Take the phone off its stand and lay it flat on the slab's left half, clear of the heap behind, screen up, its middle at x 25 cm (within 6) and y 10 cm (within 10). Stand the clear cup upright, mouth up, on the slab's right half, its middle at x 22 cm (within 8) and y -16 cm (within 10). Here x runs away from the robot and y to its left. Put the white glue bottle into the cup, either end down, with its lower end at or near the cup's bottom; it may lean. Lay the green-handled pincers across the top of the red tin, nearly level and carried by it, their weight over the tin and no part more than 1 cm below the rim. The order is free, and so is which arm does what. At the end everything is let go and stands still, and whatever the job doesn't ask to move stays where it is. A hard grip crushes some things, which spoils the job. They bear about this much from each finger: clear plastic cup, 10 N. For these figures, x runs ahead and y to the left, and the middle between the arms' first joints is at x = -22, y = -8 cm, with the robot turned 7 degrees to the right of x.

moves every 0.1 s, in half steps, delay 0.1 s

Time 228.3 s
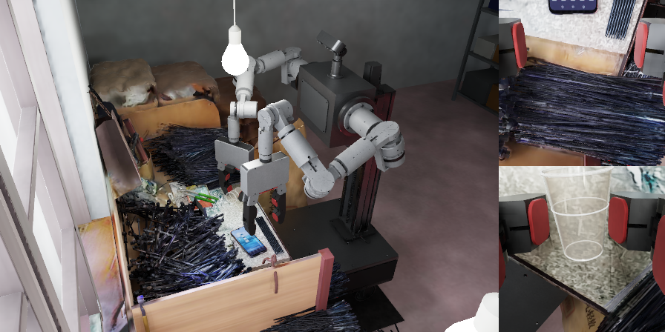C535 R482818650500600502416499554049e496684711 L511782558501600498588500547106e554712530

hold
R500500500500500500505
hold
R500500500500500500507
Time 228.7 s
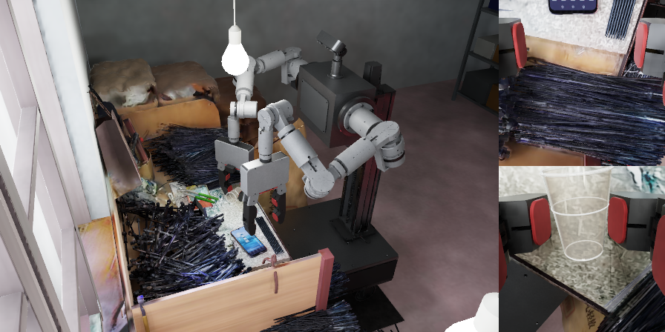C535 R482818650500600502416499554051e496684711 L511782558501600498588500547106e554712530

hold
R500500500500500500507
hold
R500500500500500500508
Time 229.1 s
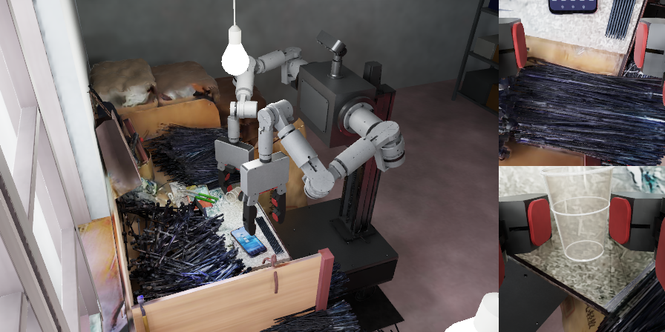C535 R482818650500600502416499554048e496684711 L511782558501600498588500547106e554712530

R500500500500500500506
hold
R500500500500500500506
hold
